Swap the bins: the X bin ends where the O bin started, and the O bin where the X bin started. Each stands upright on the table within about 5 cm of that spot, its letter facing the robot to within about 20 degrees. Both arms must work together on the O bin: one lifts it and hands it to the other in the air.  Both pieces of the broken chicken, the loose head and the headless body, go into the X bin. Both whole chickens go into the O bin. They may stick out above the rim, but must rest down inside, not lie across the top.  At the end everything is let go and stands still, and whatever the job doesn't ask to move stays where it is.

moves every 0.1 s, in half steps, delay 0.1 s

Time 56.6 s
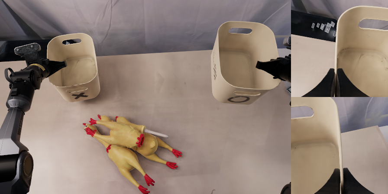C564 R600647351504568573599508488003 L410678374490568573598493521003

R500480504508502502498 L496514498496498496498
R500480504508502502498 L496516498496498496498
R500480504508502502498 L496514498496498496498
R500480504508502502498 L496514498496498496498
R500482504508502502498 L496514498496498496498
R500484502506502502498 L496516498496498496498
R500486500 L496514498496498496498
R500488500 L496514498496498496498
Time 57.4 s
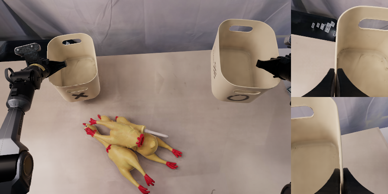C564 R600646352503567575599509487003 L410679374490568573598493521003

R500490498 L496512498496498496498
R500492498 L496512498496498496498
R500494498 L496510496
R500494498 L496508498
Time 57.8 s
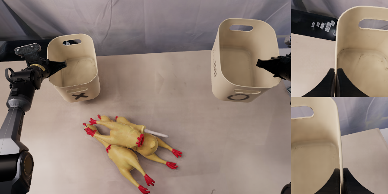C564 R600645352503566575599509487003 L410679374490568572598493521003

R500494498 L496508498
R500494498 L496518500
R500494498 L496526502
R500494498 L498546504498502496498
R500494498 L498564508500504496498
L497574510500506496498
L495574510
